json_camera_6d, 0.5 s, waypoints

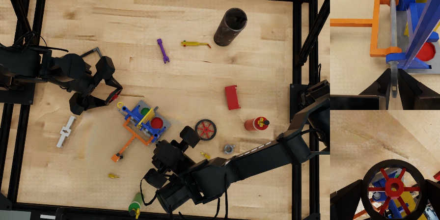R -159 -45 707, 67 28 69, 66 -66 -37, 68. L -15 106 704, -53 -36 76, 64 -76 9, 7. Camera 756, 0 -12 -99
{"right": {"position": [-0.159, -0.045, 0.707], "rotation": [-0.353, -0.698, 0.623, 0.655, -0.660, -0.367], "gripper": 0.068}, "left": {"position": [-0.015, 0.106, 0.704], "rotation": [-0.547, -0.542, -0.637, 0.644, -0.760, 0.094], "gripper": 0.007}}

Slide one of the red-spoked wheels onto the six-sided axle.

{"right": {"position": [-0.171, -0.022, 0.713], "rotation": [-0.435, -0.509, 0.742, 0.617, -0.769, -0.166], "gripper": 0.027}, "left": {"position": [-0.015, 0.106, 0.704], "rotation": [-0.548, -0.542, -0.637, 0.644, -0.760, 0.093], "gripper": 0.000}}
